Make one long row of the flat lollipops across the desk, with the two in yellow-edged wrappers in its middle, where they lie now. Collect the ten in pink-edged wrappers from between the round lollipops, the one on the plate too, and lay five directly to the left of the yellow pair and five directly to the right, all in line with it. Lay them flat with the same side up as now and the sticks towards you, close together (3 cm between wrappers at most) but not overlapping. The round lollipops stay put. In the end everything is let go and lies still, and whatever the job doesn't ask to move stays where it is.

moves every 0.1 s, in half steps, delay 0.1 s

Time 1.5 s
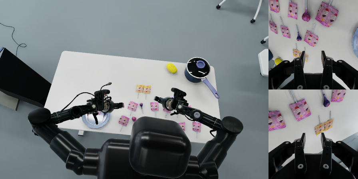C568 R543794345475587542407466516041e611715290 L485790329536590524593465494041e411705295

R489546450501466451500 L507566401507538551500
R488550456502468455500 L496572413509536551500e701428617
R488556464500478467500e395480543 L497570436507530541500e683474578
R491552477499484477500 L504562458506526526500
R493540488500492490500 L504550474504512511500
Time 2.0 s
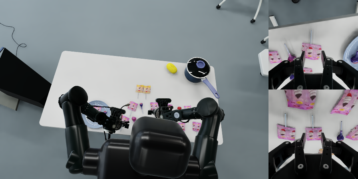C568 R542808334498592538400500494041e590702305 L485808310507597523596500471041e440697314

R494534488 L503540478499506504500e552520506
R499520494e474496506 L500522490e532504503
R501508496e478488505 L502506499
R499496506
R497498503
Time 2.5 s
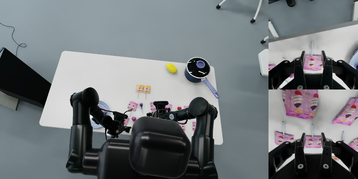C568 R542813332499593538400501493041e584704306 L486813307506597522595501468041e450701316

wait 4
L500506500
L500510500
L500514498
L500514498e527500500
L501514496e531498501
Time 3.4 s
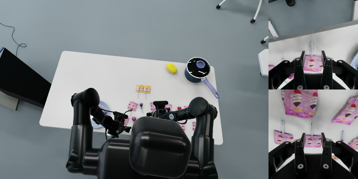C568 R541813332499593538400501493041e584704306 L486815307506597522595501469041e450702316

L502512500
L500510500
L499508498
L501506496
L501506496
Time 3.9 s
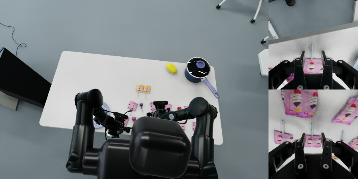C568 R541813332499593538400501493041e584704306 L486817307506597523595501468041e454703316

L499506498
L499506498
L500500500
hold
L500498500
L500496500
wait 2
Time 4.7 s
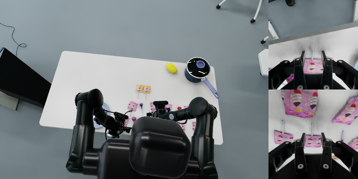C568 R541813332499593538400501493041e584704306 L486817307506597523595501468041e454703316

R500506500
R500512500
R501516496
R501516496e472492506
R501516496e466490504
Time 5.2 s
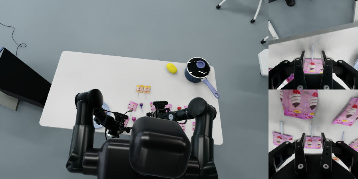C568 R542815331499593537400501494041e583705306 L486817307506597523595501468041e454703316

R499510504
R500508502
R502506499
R503506497
R500506498e485494503
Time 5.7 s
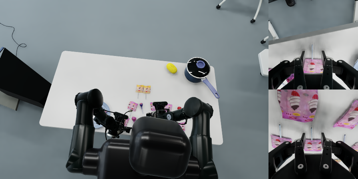C568 R541817332499592538400501493041e579704307 L486817307506597523595501468041e454703316

R500506498e483494502
hold
R500502500
R502504500
R502504500
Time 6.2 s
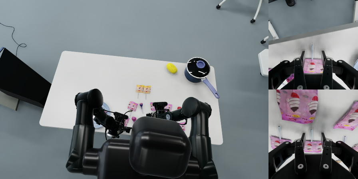C568 R541818332499592538400501493041e577704307 L486817307506597523595501468041e454703316

R502504499
R501506496
R501506496
R500500500
hold
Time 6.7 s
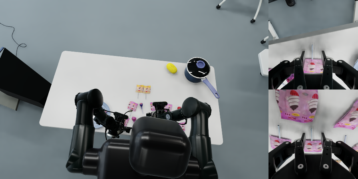C568 R541818333499592539400501493041e577704307 L486817307506597523595501468041e454703316

R500498500
hold
hold
hold
R501498494 L499500498
R502496492 L499498496
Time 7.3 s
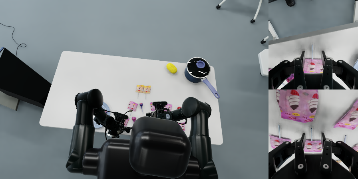C568 R541817333499592538400502493041e577704307 L486817307506597522595501468041e454703316

R501498494502500500460 L499498498500498500460
R502498499502500500460 L500500500500498500460
R502500499500500500473 L500500500500500500473
R502502499500500498493 L500500500500500500493
hold
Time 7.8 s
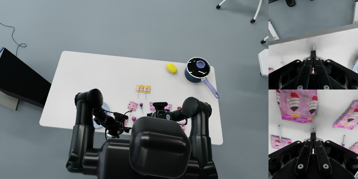C568 R541817332499592539400501493002e577703307 L486817306506597522595501469002e454702316

hold
hold
R502484499 L500484500
R500466498 L500466500
R500448510 L502450509
R500440518 L502442517e506434499
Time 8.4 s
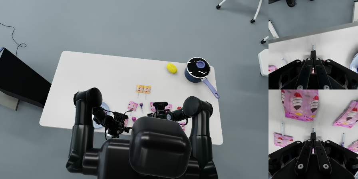C568 R542812332499592538400502493002e577699307 L486811306506597522595501469002e454698316

R500462516e497458497 L503464515e513454499
R498486508e492480500 L502488509
hold
hold
hold
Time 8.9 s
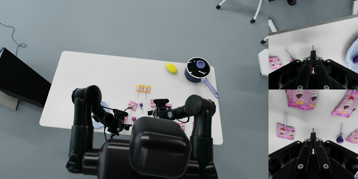C568 R542807334499592539400502493002e578694307 L486807308506597522595501469002e454691316

R500496516 L506496528
R501492531 L513492559500496500499
R501492558500506502499 L523492604503488497499
R502494572500512502499 L527496623501486494499
R501498582502514500499 L528496636502482492499e506496499
R500504580502514500499 L528496636502478492499e516508502
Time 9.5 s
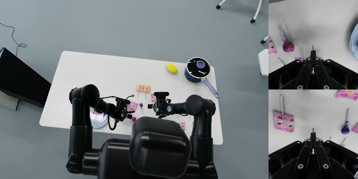C568 R542806348501592538400502499002e576695307 L491806332507598521597498478002e453690316

R500512572500514500499 L528496634501480494499
R500520562500514502499 L529500630499480494499
R498530543500510502499 L527514613499484494499
R497538530500506500499 L523526596501488496499
R497538512 L515542557500490498499
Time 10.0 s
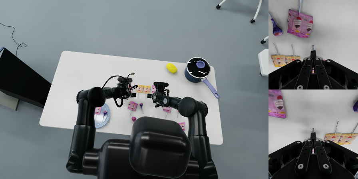C568 R543811363505592539400502509002e572704307 L497808363508597522600494493002e459699315

R500536502500504500499 L512552529500492498499
R500526498 L507546504
R500518498 L502532499
R500508498 L500514498
R500504498 L500506500
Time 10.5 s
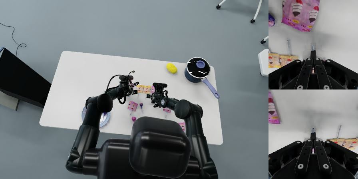C568 R542816363506592538401502510002e570710307 L499816367508597522600493497002e465711314

hold
hold
hold
hold
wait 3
R500500500500500500539 L500500500500502500539
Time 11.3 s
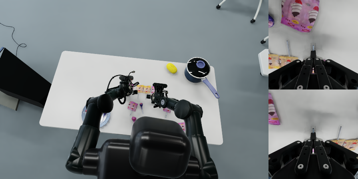C568 R542816363506592538401502510002e570709307 L499816367508597522600493497002e465711314

R500500500500500500539 L500498500500500500539
R505474495500498500529 L499480498500500500528
R509448490498496500510 L499462498500502500509
R535442463498494500500 L501448478502506500500
R557452433500492502500 L502446455505508503500
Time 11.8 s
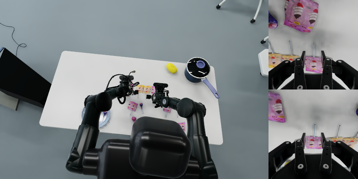C568 R545809359504592538400502507040e575702307 L499811364508597523600494494039e463705315

R572474410496490501500 L505462427505514503500e468438507
R576488405496488499500 L506478415507518504500e475454502
R577496401496488499500 L507492409505518505500
R575496400494486501500 L506494413505518505500
R575496400494486501500 L503504427505514505500
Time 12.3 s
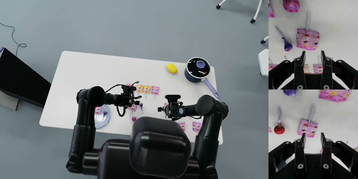C568 R561807336500593536400502495040e590690304 L500806345507596527598498481039e459694316

R576496403496488501500 L503512433503512505500
R575498400496488501500 L503524451501510502500
R575498400494488499500 L502532464500508502500
R569500407494492499500 L500532482
R563502416496494501500 L502528490
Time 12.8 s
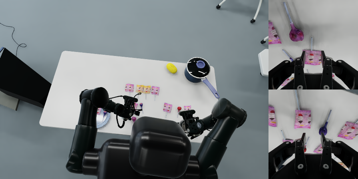C568 R582807309496595531402502480040e604687297 L501812332507596528596501473039e462696316

R549518433498496501500 L500514498
R538534445498498500500 L500504498
R520538468e527542488
R512536484e528538486
R505520497
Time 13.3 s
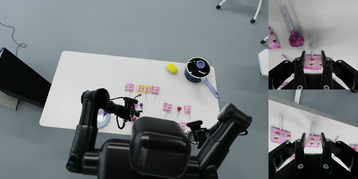C568 R589813298494595530403502476040e611691294 L501814332507596528596501473039e462698315

R503506497
hold
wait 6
R500508502 L500510500
R500516502 L500518500502498499500
R500518498 L500518498
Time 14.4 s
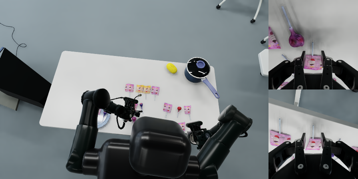C568 R590816298495595530403502477040e612694293 L501815333507595530596501473039e463699315

R499512498e512512491 L499514496
R499506498498500500460e513506489 L500508500500500500461
R504502499498502500460 L500504500500500502461
R502502500500500500474 L500500500500500502474
R502502500500500500493 L500500498498500500494
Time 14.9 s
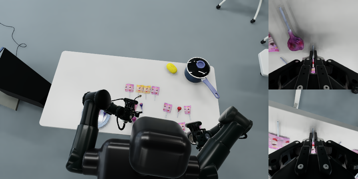C568 R590817298495595529403502477005e614696292 L501817332507595530596501473004e463701315

hold
hold
hold
R500484500 L498482501
R500466500 L498466501
R498450508 L498450510
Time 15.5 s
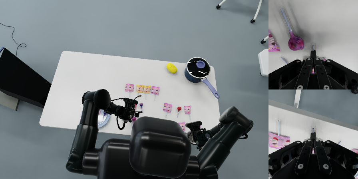C568 R589814297494596529403501477002e614694291 L501814332507596529596501473002e462698315

R496442516 L494442515
R496462516 L497462514
R500486510 L499486506
Re508500492
hold
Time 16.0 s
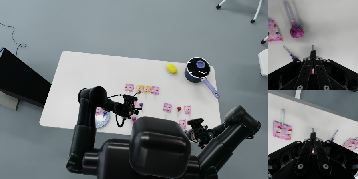C568 R589807300495595529403502477002e615686289 L500807334507595529596501473002e460692316

hold
hold
hold
R488496524 L492496515
R476492550500502500499 L483494529
R459492589504504501499 L471494553502494500499
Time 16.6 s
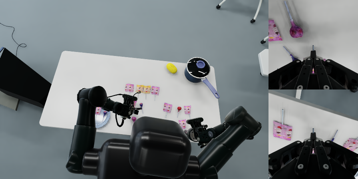C568 R587807304495596529402502478002e613686290 L499806336507596528596501473002e459692316

R450496607502506500499 L462498565502490500499
R443496618502506500499 L455500576502486500499
R443496620504506501499 L449502576502484500499
R442498618504508501499 L451502577502482500499
R444500616502510500499 L452506573500482500499
